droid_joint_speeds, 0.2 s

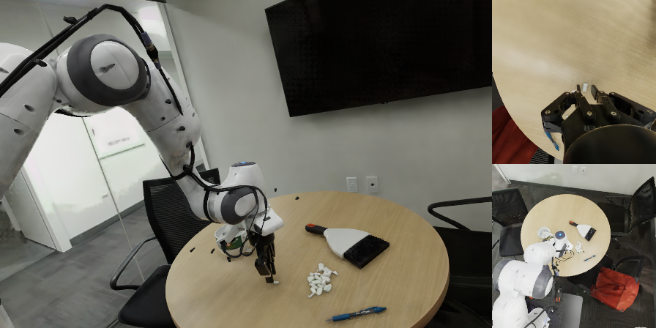R joints -8 43 -1 -116 1 160 63, 569 -92 33, 0 0 -100, 96 27 0, 32. Camera -14 -514 560, 79 56 -25, 52 -83 -23

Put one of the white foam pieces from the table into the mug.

[0.00, 0.05, 0.00, 0.03, 0.00, 0.03, 0.00, 0.64]
